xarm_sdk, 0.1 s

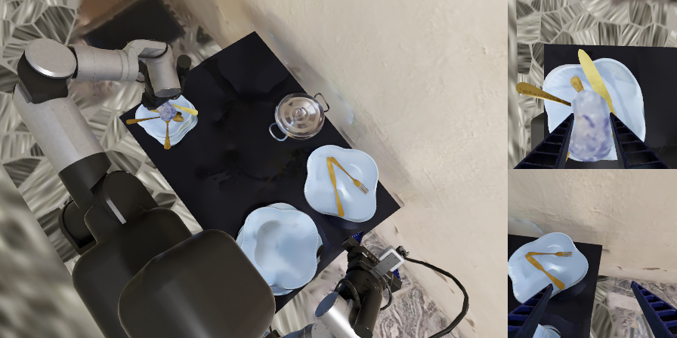R 433 -217 218, 80 14 -59, 14 -99 -4, 103. L 219 550 135, -14 33 -93, 99 6 -13, 49. Camera 164 -13 1098, 15 19 -97, 78 -62 0
right.set_servo_cartesian([433.4, -217.2, 218.0, -176.4, -53.9, 5.3])
right.set_gripper_position(850)
left.set_servo_cartesian([218.7, 549.9, 134.6, -172.2, -19.9, 90.7])
left.set_gripper_position(404)

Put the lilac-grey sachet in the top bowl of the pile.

left.set_servo_cartesian([207.1, 544.9, 131.9, -172.0, -19.8, 91.5])
left.set_gripper_position(374)
